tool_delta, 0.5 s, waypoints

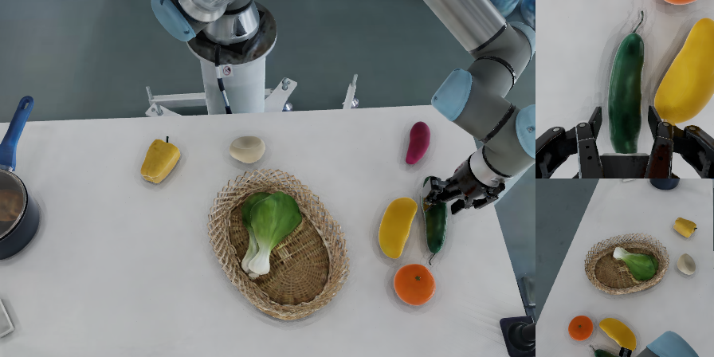R 373 951 447, -20 98 0, -98 -20 4, 59. Camera 995, 2 88 47, 100 -2 0

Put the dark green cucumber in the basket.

R499500520499500500457
